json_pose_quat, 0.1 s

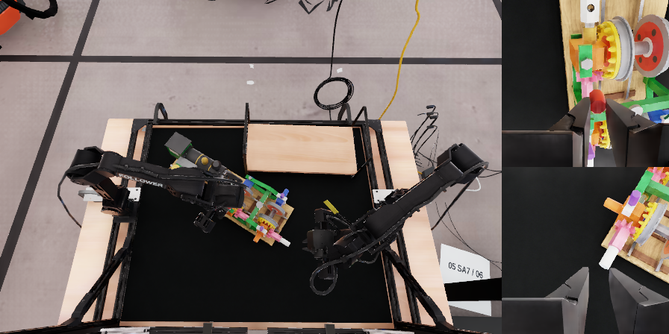R -144 -140 167, 4 64 -77, 100 -1 5, 14. L -24 88 146, 12 -27 -95, 80 -53 26, 10. Camera -297 6 1043, 41 1 -91, 1 -100 -1
{"right": {"position": [-0.144, -0.140, 0.167], "rotation": [0.224, -0.660, -0.669, -0.260], "gripper": 0.014}, "left": {"position": [-0.024, 0.088, 0.146], "rotation": [0.152, 0.876, 0.458, -0.009], "gripper": 0.010}}

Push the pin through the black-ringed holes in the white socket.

{"left": {"position": [-0.016, 0.099, 0.143], "rotation": [0.130, 0.877, 0.462, 0.003], "gripper": 0.000}}
